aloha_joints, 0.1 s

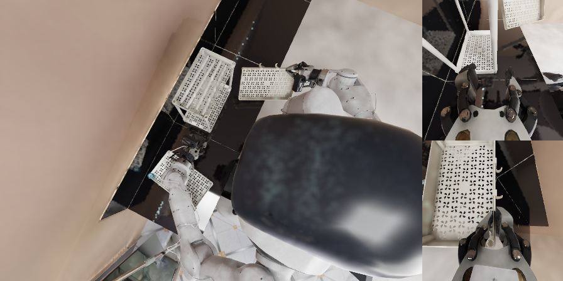R joints -152 -92 153 -100 -114 -18 -52, 22 -568 181, 91 -19 -38, 18 -63 75, 4. L joints 47 -74 -22 -71 67 -46 6, 318 -135 120, -16 -94 -31, -99 16 3, 57. Camera 218 14 1062, 5 -15 -99, -95 -31 0
[0.817, -1.295, -0.378, -1.233, 1.174, -0.811, 0.100, 0.48, -2.657, -1.606, 2.670, -1.750, -1.987, -0.315, -0.912, 0.03]

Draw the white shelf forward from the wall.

[0.800, -1.318, -0.353, -1.202, 1.192, -0.809, 0.128, 0.47, -2.657, -1.606, 2.670, -1.750, -1.987, -0.315, -0.912, 0.00]
